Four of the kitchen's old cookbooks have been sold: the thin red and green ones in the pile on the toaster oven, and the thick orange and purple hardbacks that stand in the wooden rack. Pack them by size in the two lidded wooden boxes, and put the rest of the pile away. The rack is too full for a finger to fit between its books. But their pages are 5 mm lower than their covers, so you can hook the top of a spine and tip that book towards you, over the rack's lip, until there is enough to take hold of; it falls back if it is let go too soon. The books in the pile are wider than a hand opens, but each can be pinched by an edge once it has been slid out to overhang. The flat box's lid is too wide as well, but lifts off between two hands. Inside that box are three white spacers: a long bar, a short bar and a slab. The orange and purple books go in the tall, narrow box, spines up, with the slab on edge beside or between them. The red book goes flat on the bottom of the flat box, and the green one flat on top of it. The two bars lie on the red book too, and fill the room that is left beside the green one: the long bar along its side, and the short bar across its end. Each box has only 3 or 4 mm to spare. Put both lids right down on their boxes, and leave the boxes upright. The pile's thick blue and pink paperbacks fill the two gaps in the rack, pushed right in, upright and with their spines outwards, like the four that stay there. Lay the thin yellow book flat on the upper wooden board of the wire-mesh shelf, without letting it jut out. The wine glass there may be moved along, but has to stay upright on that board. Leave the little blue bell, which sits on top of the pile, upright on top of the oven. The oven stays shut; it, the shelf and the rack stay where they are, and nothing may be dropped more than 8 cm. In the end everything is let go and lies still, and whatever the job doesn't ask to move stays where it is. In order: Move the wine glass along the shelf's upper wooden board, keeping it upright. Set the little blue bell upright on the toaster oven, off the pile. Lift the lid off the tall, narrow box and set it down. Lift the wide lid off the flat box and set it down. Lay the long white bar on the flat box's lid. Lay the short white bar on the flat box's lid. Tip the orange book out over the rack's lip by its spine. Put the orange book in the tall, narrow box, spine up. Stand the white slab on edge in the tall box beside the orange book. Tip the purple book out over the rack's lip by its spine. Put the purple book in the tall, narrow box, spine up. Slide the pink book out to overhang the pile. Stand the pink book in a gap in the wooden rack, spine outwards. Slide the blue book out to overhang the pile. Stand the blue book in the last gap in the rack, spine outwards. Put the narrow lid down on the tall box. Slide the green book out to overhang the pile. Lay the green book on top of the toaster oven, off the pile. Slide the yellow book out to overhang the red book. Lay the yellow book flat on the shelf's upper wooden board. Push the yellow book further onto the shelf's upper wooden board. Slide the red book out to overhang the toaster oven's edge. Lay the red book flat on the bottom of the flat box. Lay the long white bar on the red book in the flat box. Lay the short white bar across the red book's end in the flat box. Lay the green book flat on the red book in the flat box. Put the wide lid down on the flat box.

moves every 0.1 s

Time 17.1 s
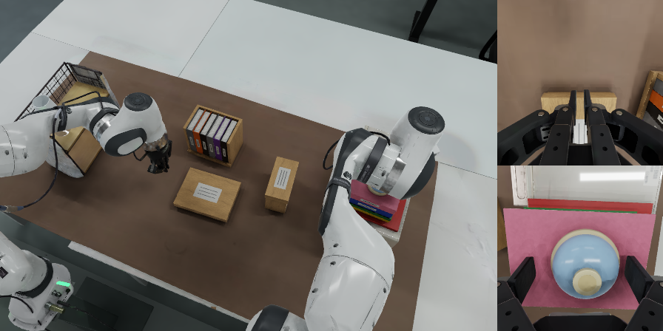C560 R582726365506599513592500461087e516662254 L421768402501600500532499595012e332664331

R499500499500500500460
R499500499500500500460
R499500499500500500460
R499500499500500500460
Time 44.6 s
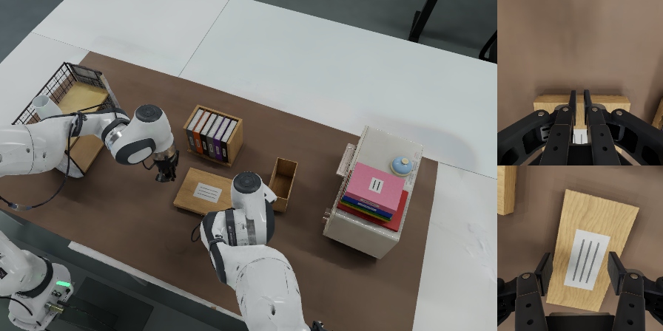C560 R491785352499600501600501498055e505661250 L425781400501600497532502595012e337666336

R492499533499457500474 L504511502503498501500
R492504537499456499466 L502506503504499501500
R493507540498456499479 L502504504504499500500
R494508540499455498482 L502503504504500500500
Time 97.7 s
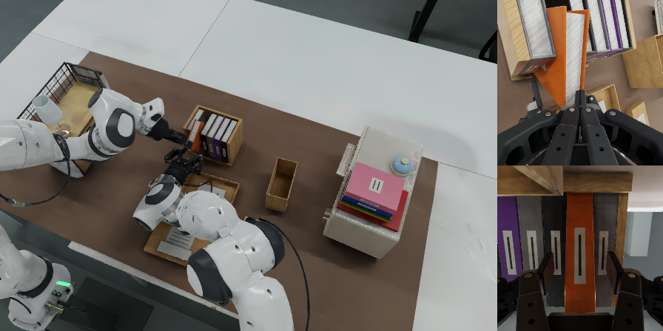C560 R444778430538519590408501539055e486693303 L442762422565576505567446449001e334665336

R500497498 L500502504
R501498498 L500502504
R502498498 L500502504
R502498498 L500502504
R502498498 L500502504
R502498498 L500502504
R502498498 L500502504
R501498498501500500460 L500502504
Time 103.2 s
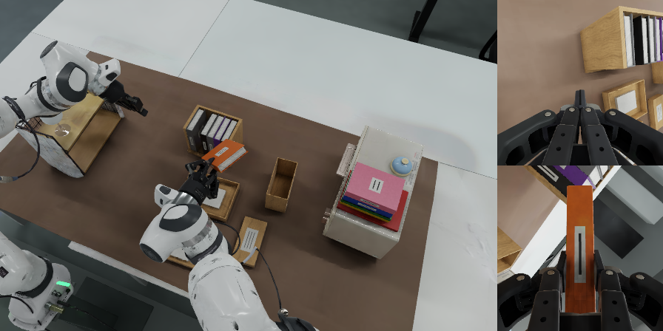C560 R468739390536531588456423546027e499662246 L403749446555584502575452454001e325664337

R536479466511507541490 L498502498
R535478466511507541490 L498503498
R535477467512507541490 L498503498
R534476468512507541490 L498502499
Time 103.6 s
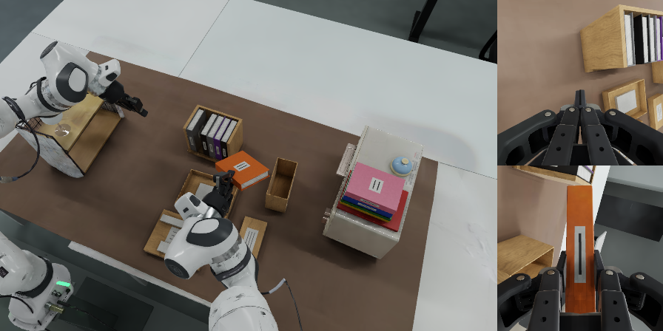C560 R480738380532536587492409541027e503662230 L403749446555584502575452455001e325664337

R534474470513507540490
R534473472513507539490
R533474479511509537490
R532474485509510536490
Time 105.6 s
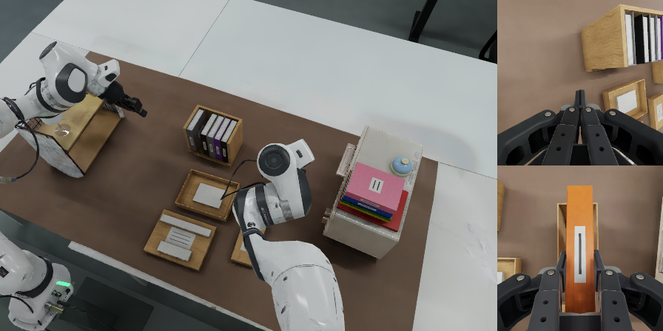C560 R520745388515589544595500469027e515661245 L402749446555584502575452455001e324664336

R499482534
R498482531502497499490
R498483529503497499490
R498483528503496498490
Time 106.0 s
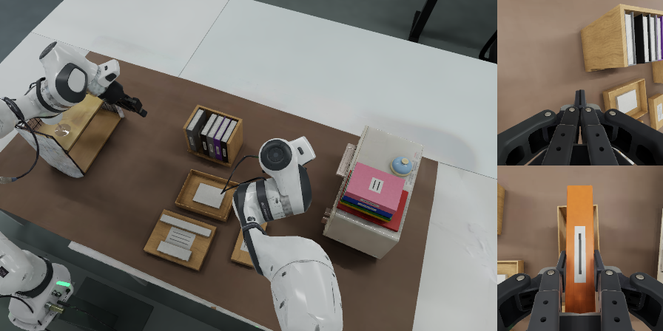C560 R520745389514589543594501467027e514661247 L402749446555584502575452454001e324664336

R498483528503496498490
R498483528503496498490
R499484527503497498490
R500485524503498498490
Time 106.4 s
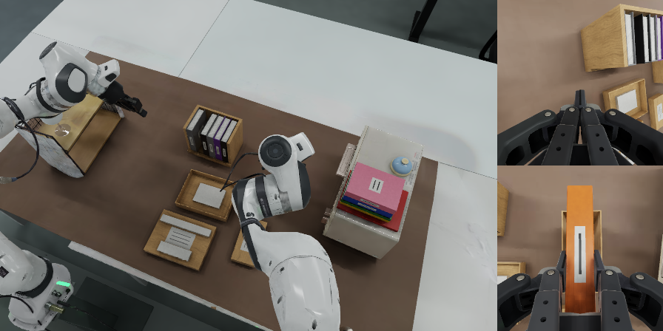C560 R519744392514589543595500470027e513661249 L402749446555584502575452454001e324664336

R501487519503499499490
R501489512
R501491506
R501495500
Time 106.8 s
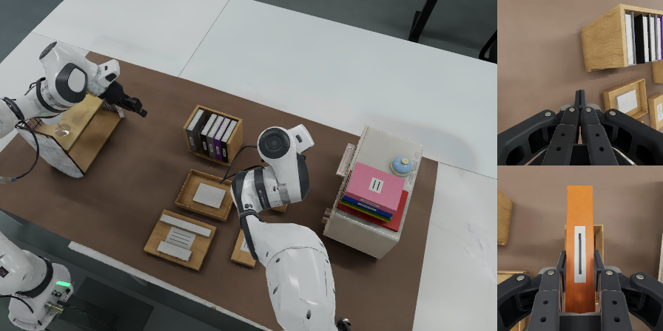C560 R519741397515588545595499470027e512661252 L402749446555584502575452454001e324664336

R500497497
R499499496
R499499496
R499500496
R499500496
R499500496
R499500496
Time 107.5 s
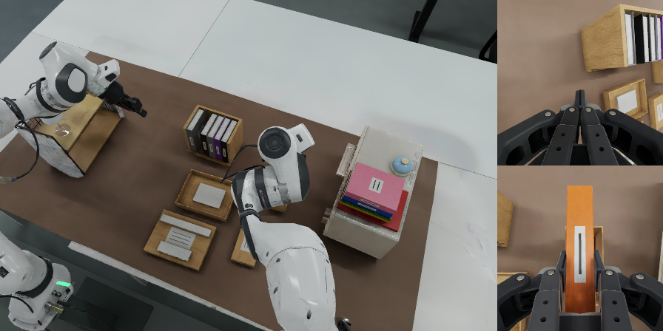C560 R520741397514588545595500470027e512661252 L402749446555584502575452454001e324664336

R499500496
R499499496
R500499497
R500499498
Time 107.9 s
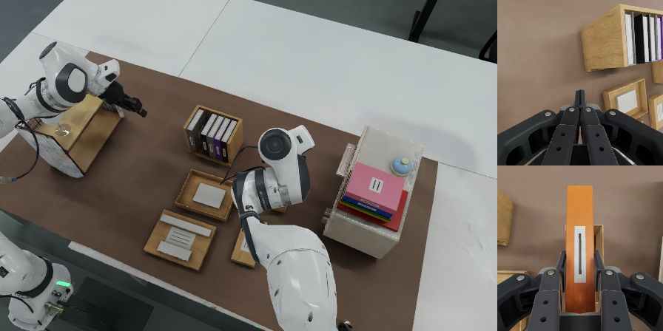C560 R519741396514588545596500470027e513661251 L402749446555584502575452454001e324664336

hold
hold
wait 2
R500506501498500500490
R500511501496500500490
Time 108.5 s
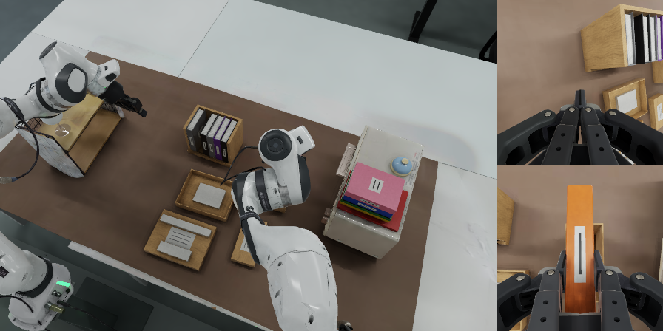C560 R519741396513588545596501470027e513661251 L402749446555584502575452454001e324664336

R500514501495499501490
R501513502495500500490
R502513503496500499490
R503514505497500499490
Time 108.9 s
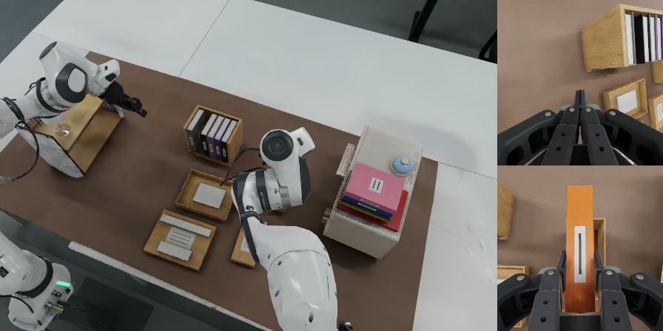C560 R519743395512589544596501471027e513661251 L402749446555584502575452454001e324664336

R502515505
R502516506
R502515507
R502512508
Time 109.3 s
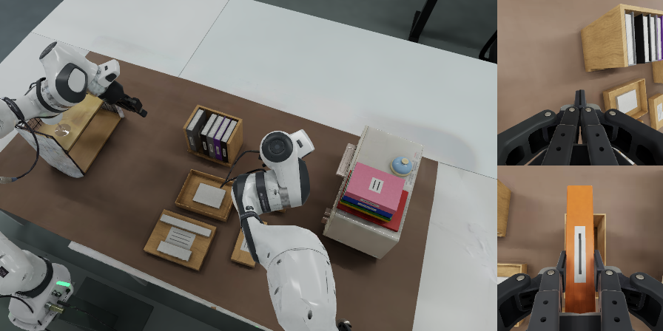C560 R519746394512590542596501471027e513661251 L402749446555584502575452454001e324664337

R503509508
R503507509
R503506509
R502506509
R502506508
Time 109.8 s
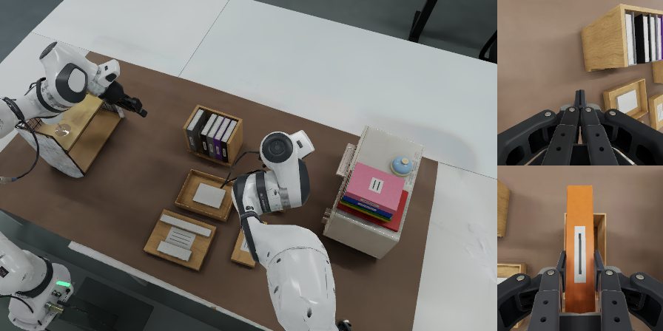C560 R519747394512590542596501471027e512662252 L402749446555584502575452454001e324664337

R502505508
R502503507
R502500506
R501498504
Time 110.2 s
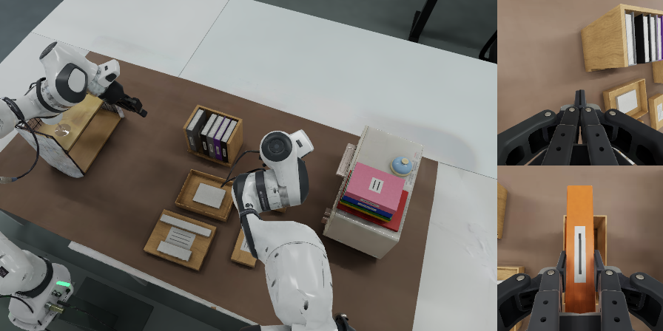C560 R519749396512590542596500471027e512662254 L402749446555584502575452454001e324664337

R501497502
R500498500
R500499498
R500500497
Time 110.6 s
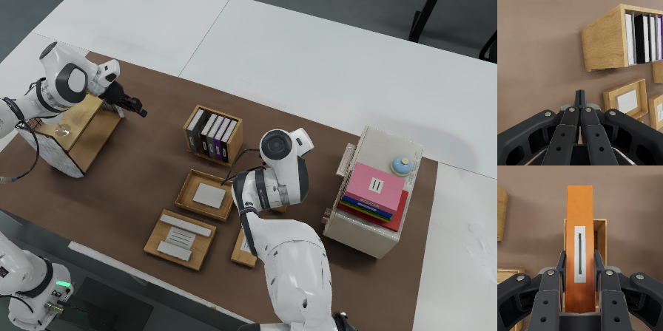C560 R519748397513590542596500471027e511662255 L402749446555584502575452454001e324664337

R500500497
R500500497
R500500497
R500500497
R500500497
R500500497
R500500498
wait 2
R501499501
R501499504
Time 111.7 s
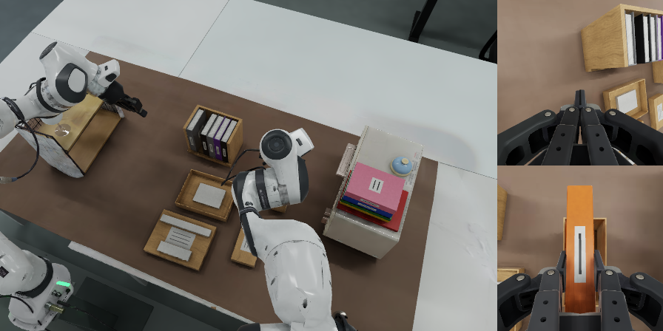C560 R519748396513590542596500471027e512662255 L402749446555584502575452454001e324664337

R502499507
R502499507
R503499507
R502500506
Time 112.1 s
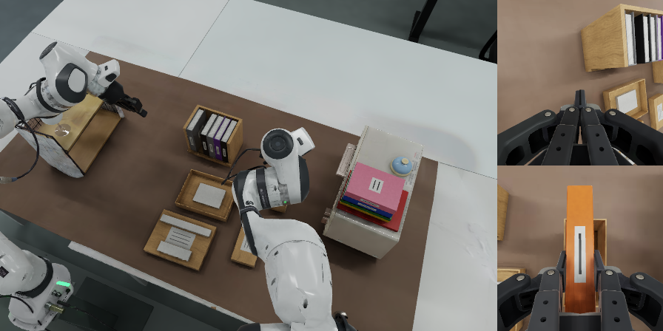C560 R520748397512590542596501471027e512662255 L402749446555584502575452454001e324664337

R502501506
R502501506
R502501506
R501502506
R501502505
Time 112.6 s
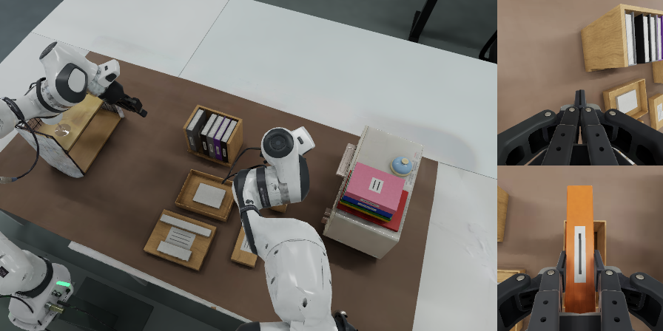C560 R520748397512590542596500471027e511662255 L402749446555584502575452454001e324664337

R501502504
R501501502
hold
hold
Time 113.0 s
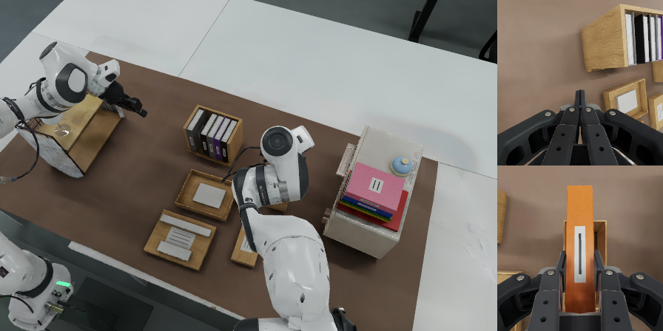C560 R520748399513590542596500471027e511662257 L402749446555584502575452454001e324664337

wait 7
R498506495506500498490
R497512492511500497490
R496519489513500496490
R494524484513501497490
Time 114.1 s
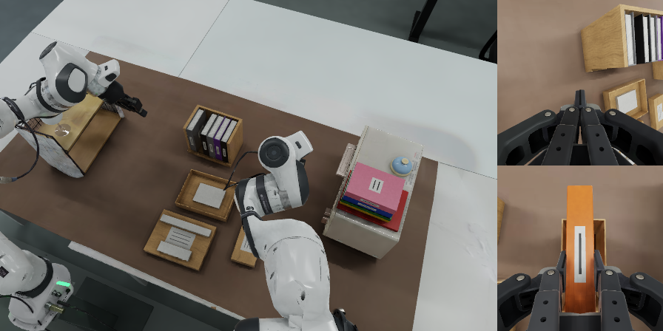C560 R521752399516586548596498471027e511662257 L402749446555584502575452454001e324664337

R492524483510500499490
R492522485507500500490
R492520487505500501490
R493517490504500500490
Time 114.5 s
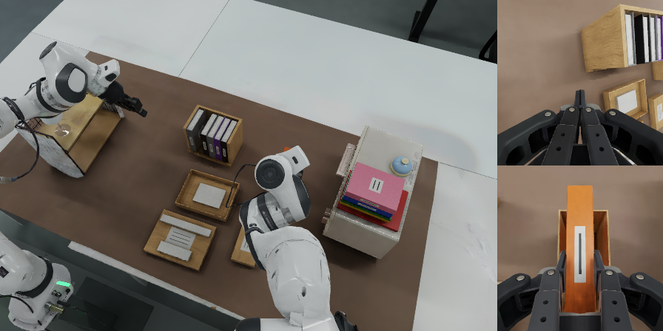C560 R520759397517583553596498471027e511662256 L402749446555584502575452454001e324664337

R493515493503500500490
R493512495
R494511497
R494512498
